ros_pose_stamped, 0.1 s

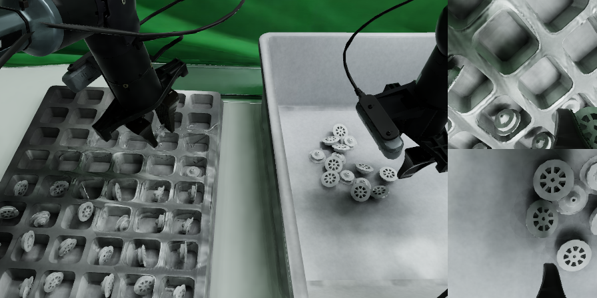R 415 -216 62, 5 3 -100, 96 28 6, 48. L 429 132 93, 11 -17 -98, 72 -66 20, 27. Camera 29 33 509, 66 1 -75, 2 -100 1
right_pose: {position: {x: 0.4154, y: -0.2163, z: 0.0624}, orientation: {x: 0.599, y: 0.800, z: 0.028, w: 0.009}}
right_gripper: {position: 0.0476}
left_pose: {position: {x: 0.4295, y: 0.1320, z: 0.0929}, orientation: {x: 0.911, y: 0.399, z: 0.017, w: 0.101}}
left_gripper: {position: 0.0266}

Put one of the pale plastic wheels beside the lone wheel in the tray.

right_pose: {position: {x: 0.4193, y: -0.2189, z: 0.0575}, orientation: {x: 0.601, y: 0.799, z: 0.021, w: 0.014}}
right_gripper: {position: 0.0482}
left_pose: {position: {x: 0.4276, y: 0.1347, z: 0.0909}, orientation: {x: 0.913, y: 0.397, z: 0.017, w: 0.092}}
left_gripper: {position: 0.0048}
